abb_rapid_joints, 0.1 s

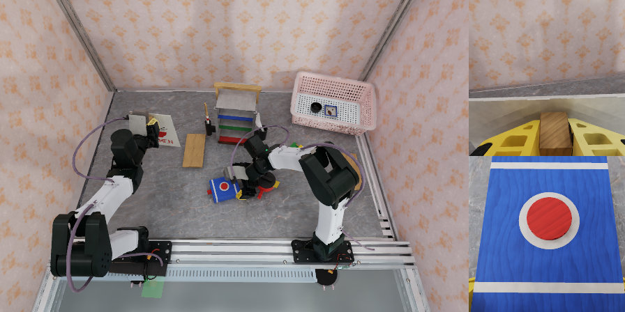R joints 35 109 58 -24 -37 -65, 239 -13 23, -17 62 -77, 96 27 0, 78. L joints 3 67 30 29 7 1, 385 281 230, 98 -13 -15, -13 -99 0, 18. Camera -165 -1 939, 50 -1 -86, 0 -100 1
T_ROB_R: MoveAbsJ [35.5,108.7,58.5,-23.5,-36.8,-64.9], vmax, fine, tool0;
T_ROB_R: g_MoveTo 78.1;
T_ROB_L: MoveAbsJ [3.4,66.7,29.9,28.7,7.0,0.7], vmax, fine, tool0;
T_ROB_L: g_MoveTo 17.9;

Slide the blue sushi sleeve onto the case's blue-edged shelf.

T_ROB_R: MoveAbsJ [35.4,105.7,60.7,-28.5,-36.5,-62.8], vmax, fine, tool0;
T_ROB_R: g_MoveTo 67.0;
T_ROB_L: g_MoveTo 0.0;
